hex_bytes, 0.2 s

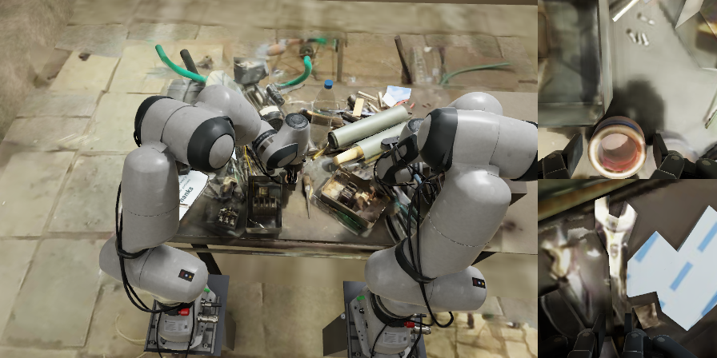R 478 1100 636, 13 99 6, 98 -14 12, 22. L 76 1103 639, 0 100 0, 5 0 100, 72. Camera 1115, -1 86 51, 100 1 0

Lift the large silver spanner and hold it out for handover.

8008027F9800800800BF7800800800800800800350
